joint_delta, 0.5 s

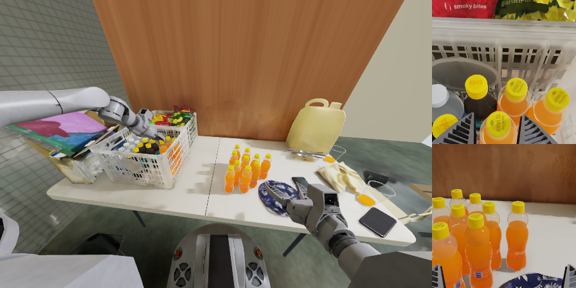R joints -144 3 8 -166 5 -24 7, 213 -252 184, 93 2 -37, 1 -100 -1, 119. L joints -30 72 104 -93 -105 44 16, 555 369 198, 64 -9 -77, -14 -99 0, 45. Base. Camera -117 23 600, 84 -1 -54, -1 -100 1

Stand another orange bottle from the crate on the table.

L513489504513507484492501 B500500500
